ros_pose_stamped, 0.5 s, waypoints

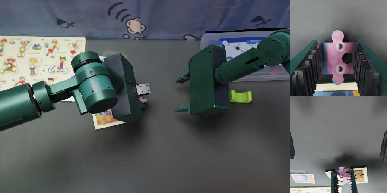R 418 -108 64, 1 41 -91, -100 3 0, 80. L 410 11 40, 5 -29 -96, -98 -19 1, 28. Camera 221 -8 714, 28 0 -96, 0 -100 0
right_pose: {position: {x: 0.4179, y: -0.1082, z: 0.0642}, orientation: {x: -0.682, y: 0.701, z: 0.146, w: 0.148}}
right_gripper: {position: 0.0796}
left_pose: {position: {x: 0.4098, y: 0.0112, z: 0.0402}, orientation: {x: 0.765, y: -0.628, z: 0.110, w: 0.097}}
left_gripper: {position: 0.0284}

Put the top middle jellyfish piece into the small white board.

right_pose: {position: {x: 0.4179, y: -0.1081, z: 0.0642}, orientation: {x: -0.682, y: 0.701, z: 0.146, w: 0.149}}
right_gripper: {position: 0.0798}
left_pose: {position: {x: 0.4223, y: 0.1051, z: 0.0332}, orientation: {x: 0.772, y: -0.620, z: 0.115, w: 0.082}}
left_gripper: {position: 0.0238}
